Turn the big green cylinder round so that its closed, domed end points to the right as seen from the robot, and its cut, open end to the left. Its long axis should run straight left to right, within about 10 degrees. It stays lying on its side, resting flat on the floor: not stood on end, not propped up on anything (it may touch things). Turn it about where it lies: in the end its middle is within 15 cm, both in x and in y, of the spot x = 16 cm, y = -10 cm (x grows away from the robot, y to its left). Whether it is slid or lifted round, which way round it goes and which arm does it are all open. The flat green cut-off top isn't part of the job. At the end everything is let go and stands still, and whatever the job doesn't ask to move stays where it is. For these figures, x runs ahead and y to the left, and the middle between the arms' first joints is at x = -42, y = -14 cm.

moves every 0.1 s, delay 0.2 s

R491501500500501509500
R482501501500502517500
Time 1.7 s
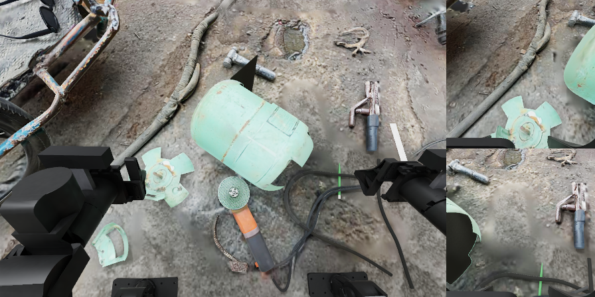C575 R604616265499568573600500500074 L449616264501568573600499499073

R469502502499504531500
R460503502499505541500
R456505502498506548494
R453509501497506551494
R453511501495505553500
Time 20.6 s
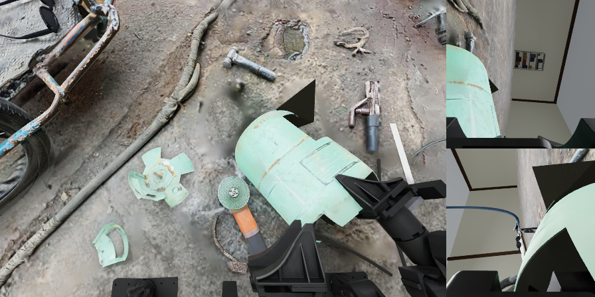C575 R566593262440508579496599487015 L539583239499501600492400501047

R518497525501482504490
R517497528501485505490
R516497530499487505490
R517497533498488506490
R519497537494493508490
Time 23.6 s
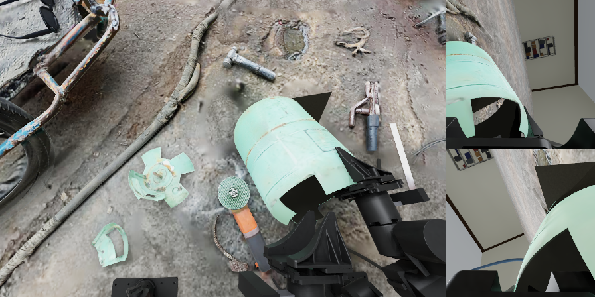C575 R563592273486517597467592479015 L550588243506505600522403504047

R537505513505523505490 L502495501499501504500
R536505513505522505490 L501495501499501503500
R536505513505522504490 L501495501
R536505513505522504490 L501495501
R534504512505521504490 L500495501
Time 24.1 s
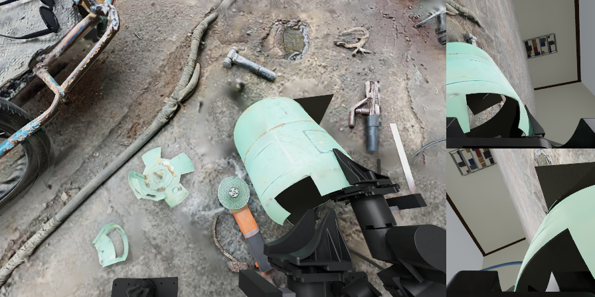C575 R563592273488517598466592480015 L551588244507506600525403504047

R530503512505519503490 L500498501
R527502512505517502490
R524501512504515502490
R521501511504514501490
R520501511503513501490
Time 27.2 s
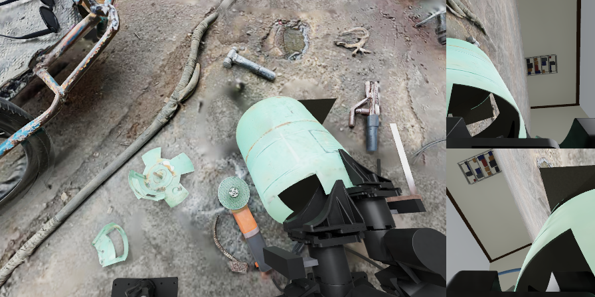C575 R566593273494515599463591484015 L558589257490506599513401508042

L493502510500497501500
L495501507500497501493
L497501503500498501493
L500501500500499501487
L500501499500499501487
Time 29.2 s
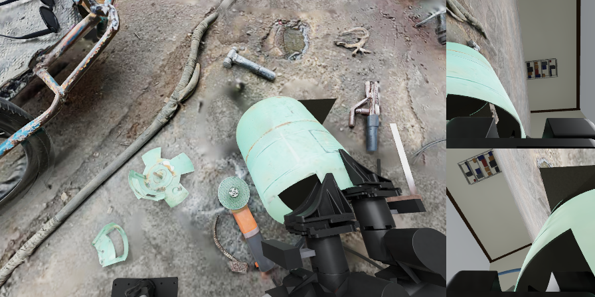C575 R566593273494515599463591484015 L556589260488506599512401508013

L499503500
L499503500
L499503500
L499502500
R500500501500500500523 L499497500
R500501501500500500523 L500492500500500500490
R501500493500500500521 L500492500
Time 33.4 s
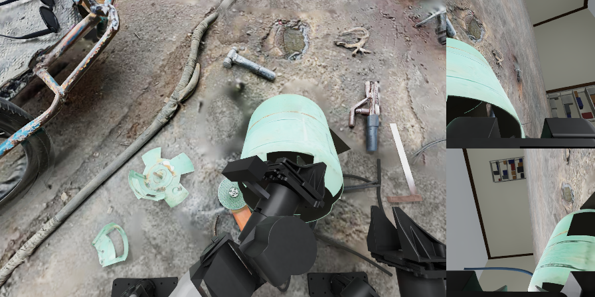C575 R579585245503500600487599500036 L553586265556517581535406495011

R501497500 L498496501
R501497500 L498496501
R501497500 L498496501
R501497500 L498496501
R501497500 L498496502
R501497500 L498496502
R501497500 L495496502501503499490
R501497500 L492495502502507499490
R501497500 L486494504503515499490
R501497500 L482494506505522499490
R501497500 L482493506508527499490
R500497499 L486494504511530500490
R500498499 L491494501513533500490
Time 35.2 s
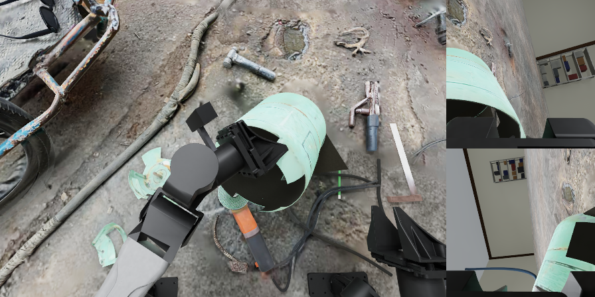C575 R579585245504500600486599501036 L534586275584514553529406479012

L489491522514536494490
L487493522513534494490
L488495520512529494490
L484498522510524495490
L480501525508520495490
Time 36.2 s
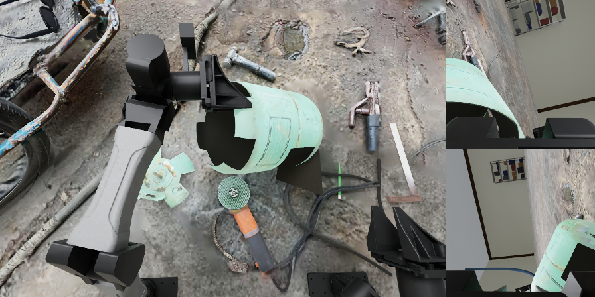C575 R579585245504500600486599501036 L518587298600503508505404471013

L466518524500505498490
L465520523500504499490
L464524522500502499490
L463527521500499499490
L462531520499497499490
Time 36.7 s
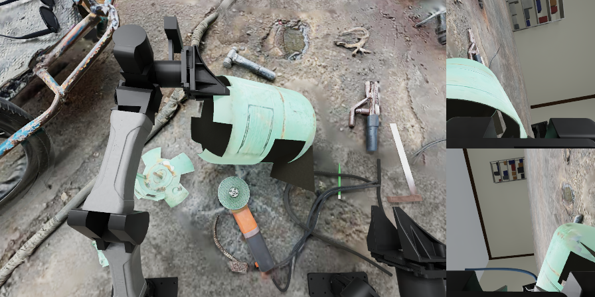C575 R579585245504500600486599501036 L507593307600501504502402478015

L459539521499496499490
L459543522501496499490
L464542520503496499490
L474536517506497499489
L480534514508498500489
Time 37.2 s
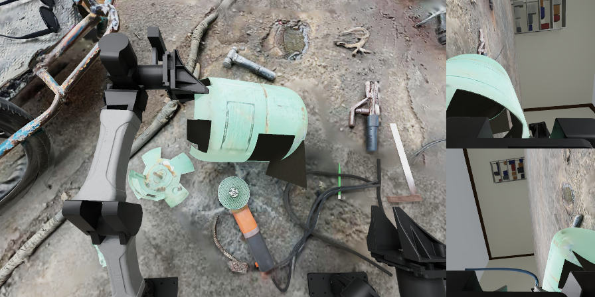C575 R579585245504500600486599501036 L495602311600501508502400492020

L484533513510499500493
L485533512510499500493
L485534512510499500493
L485535512510499500490
L488533511509499500490
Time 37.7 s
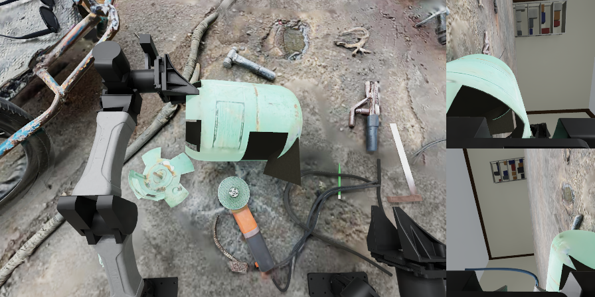C575 R579585245504500600486599501036 L490606312600501510501400493022

L490531509510499501490
L491532509510500501490
L490534508510500501490
L491533508511500501490
L492533508511500501490
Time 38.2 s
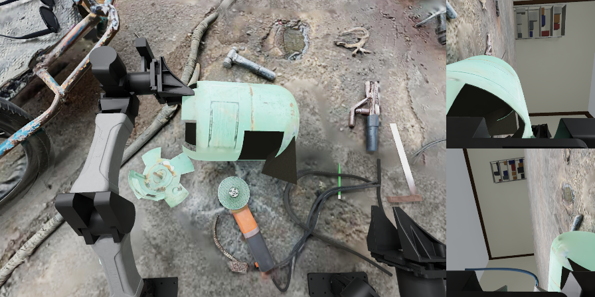C575 R579585245504500600486599501036 L488608313599500511501400495022

L493532508511500501490
L494531507511500501490
L495529507511500501490
L496529507511501501490
L498526507511501501490
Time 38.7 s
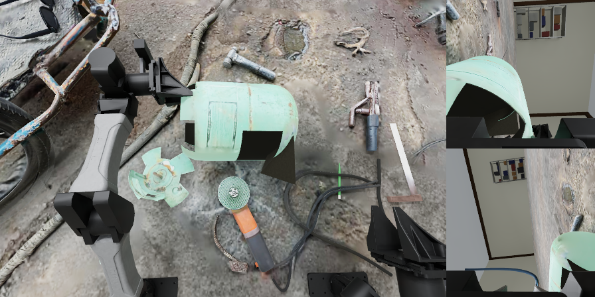C575 R579585245504500600486599501036 L486610313599500512501400495023

L501523506510501501490
L505517505509501501490
L510510503508501501487
L511508502508501501493
L510508502508501501493
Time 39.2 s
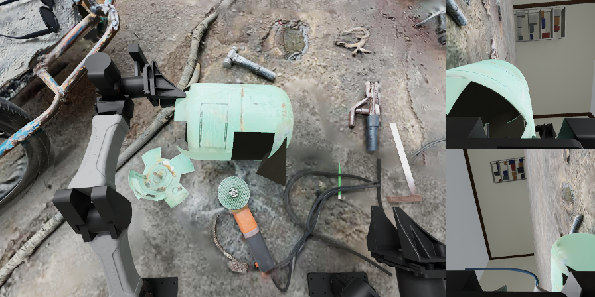C575 R579585245504500600486599501036 L482614315599500513501400492025

L510508502508501501493
L510508502508501501490
L510508502507501501490
L510508502507501501490
L510508502507501501490
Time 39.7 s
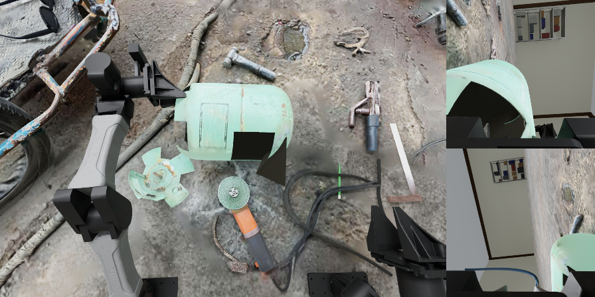C575 R579585245504500600486599501036 L482614315599500513501400492026

L510508502507501501490
L510508502505501500490
L510508502504501500490
L510508501504501500490
L510508501503501500490
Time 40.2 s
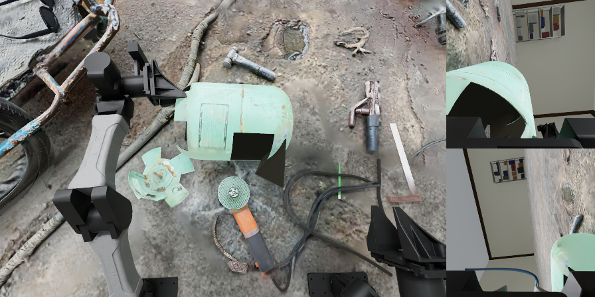C575 R579585245504500600486599501036 L482614315599500513502401488026

L509509501
L509509500
L509509500
L509509500
L509509500
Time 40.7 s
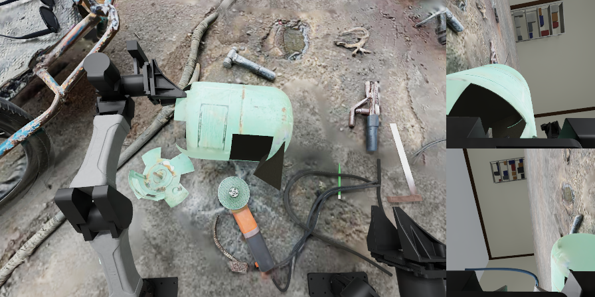C575 R579585245504500600486599501036 L482614315599500513502401483026

L509509500
L509509500497501500490
L505508499497501500534
L501507499497501500534
L495506494494498499525
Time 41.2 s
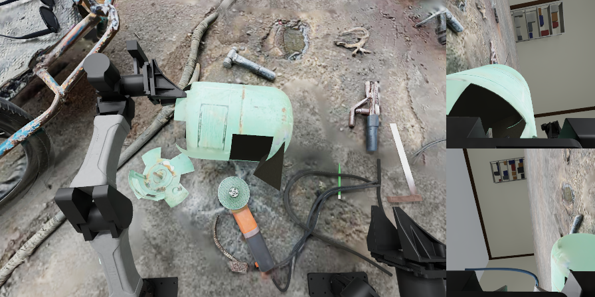C575 R579585245504500600486599501036 L482614316599500513503402479034

L485499487488495498500
L474495476488493498500
L465495468487493498500
L460496459487495498500
L454496456487494498500
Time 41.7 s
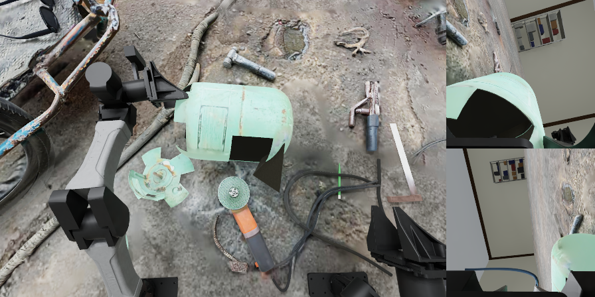C575 R579585245504500600486599501036 L482617311597499523505403474060

L457494457488495497500
L469488458490498497500
L485475467492502497500
L494459474495504498500
L497450479497505498500
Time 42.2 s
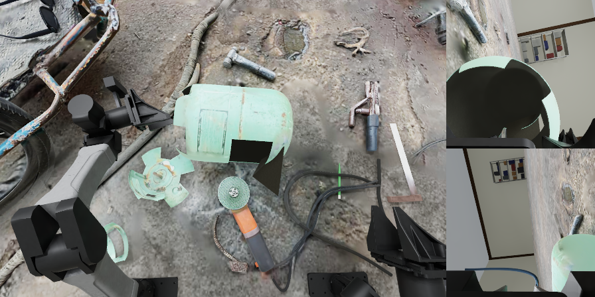C575 R579585245504500600486599501036 L469628303594501535507402483059

L497452480496505498500
L497458481494505497500
L497463482492505497500
L497467482492505497500
L498472484492505497500
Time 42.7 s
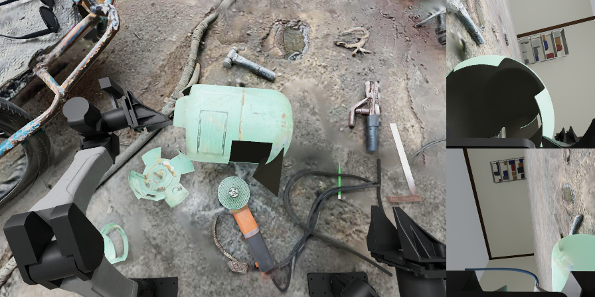C575 R579585245504500600486599501036 L469622302594500534508403479059

L499481488492504498500
L498493494491502498500
L497501499492500498500
L497504502495499499500
L498502503
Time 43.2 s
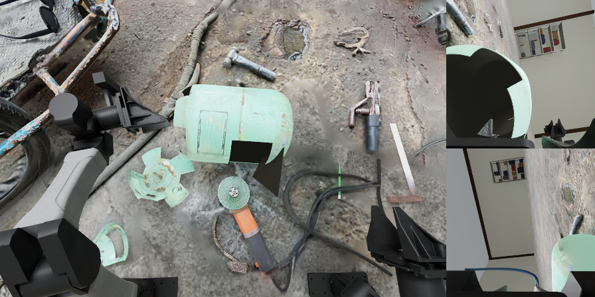C575 R579585245504500600486599501036 L469615297596500529505401484059

L499502503
L500502502
L500501502
L500501502
L500501502
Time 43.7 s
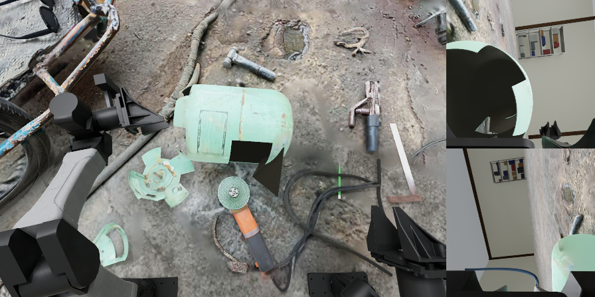C575 R579585245504500600486599501036 L469615297596500529504401487059

L500500502
L500500502
L500500502
L500500502
L500500502
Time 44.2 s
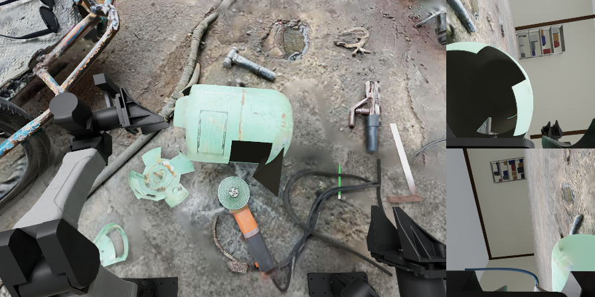C575 R579585245504500600486599501036 L469615297596500529505401486059

hold
hold
hold
hold
hold
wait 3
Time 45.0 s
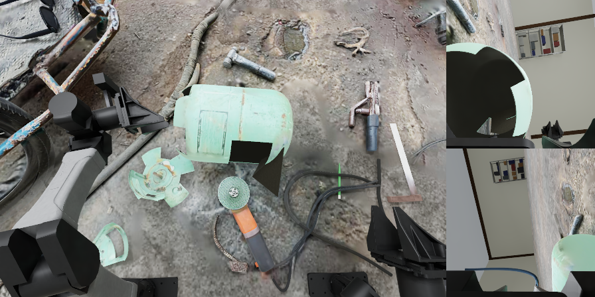C575 R579585245504500600486599501036 L469615297596500529505401485059

hold
hold
hold
hold
hold
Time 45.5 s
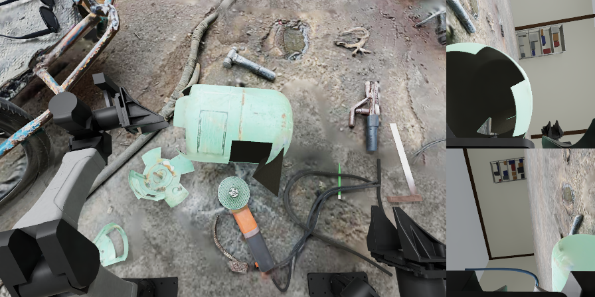C575 R579585245504500600486599501036 L469615297596500529505401485059

done
